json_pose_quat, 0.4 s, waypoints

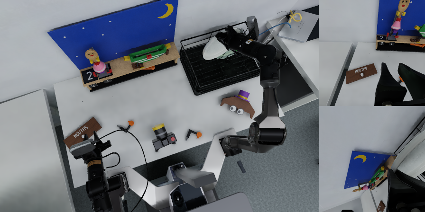R 411 -309 393, 81 30 -50, -36 -42 -83, 4. L 215 307 266, 89 5 -45, 5 -100 -1, 31. Camera 23 72 1080, 26 -8 -96, -32 -95 0
{"right": {"position": [0.411, -0.309, 0.393], "rotation": [0.368, -0.772, 0.394, -0.337], "gripper": 0.004}, "left": {"position": [0.215, 0.307, 0.266], "rotation": [0.017, -0.852, -0.019, -0.523], "gripper": 0.031}}

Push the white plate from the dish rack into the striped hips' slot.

{"right": {"position": [0.476, -0.167, 0.452], "rotation": [0.432, -0.701, 0.468, -0.321], "gripper": 0.000}, "left": {"position": [0.215, 0.306, 0.266], "gripper": 0.032}}
